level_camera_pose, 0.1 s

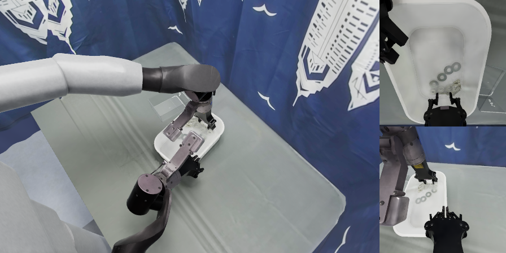R 20 692 304, 49 61 62, 74 7 -66, 3. L 56 733 470, 9 99 15, -73 -3 68, 37. Camera 754, 0 85 53, 100 0 0
R505673326549561562574507434003 L514683368509599515427497568037

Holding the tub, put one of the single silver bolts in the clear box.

R505673326549561562574507434000 L514685367509599514427497568035
